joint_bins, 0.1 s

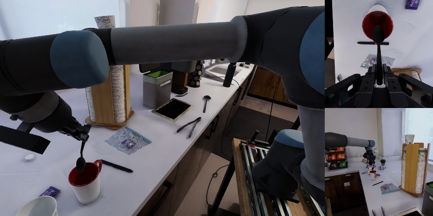R joints -158 -54 62 -86 -119 -68, 637 274 240, 2 -51 -86, 100 5 0, 12. Camera 339 538 536, 23 -84 -48, -95 -30 8

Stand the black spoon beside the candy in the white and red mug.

128 129 135 119 127 128 1
